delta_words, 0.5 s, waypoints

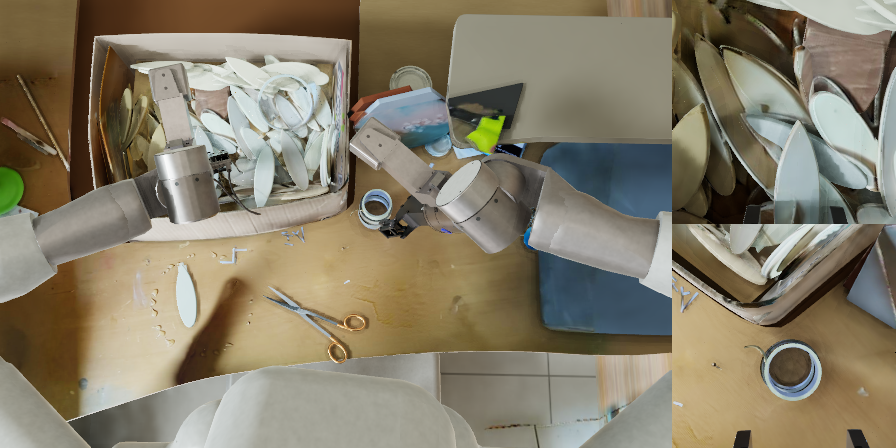R 94 948 244, -26 94 22, 66 0 75, 57. L -204 1004 332, -8 91 42, 98 -2 22, 41. Camera 1080, 0 97 23, 100 0 0

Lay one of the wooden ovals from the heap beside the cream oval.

R right 0 open 1 L down 8 away 3 tipaway 0 close 1
